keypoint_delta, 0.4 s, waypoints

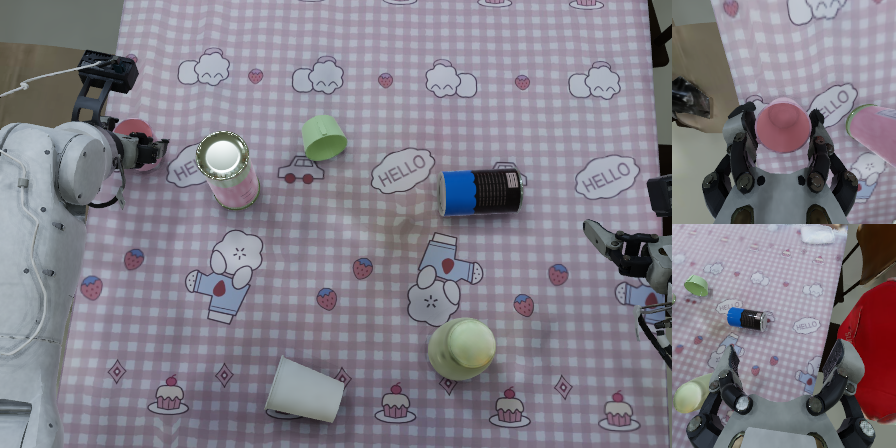R 347 714 224, -17 56 81, 98 -3 22, 120. L -290 878 379, 10 87 49, 98 0 -21, 66. Camera 924, 0 96 28, 100 0 0

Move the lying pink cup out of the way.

L501508500495500502507500500
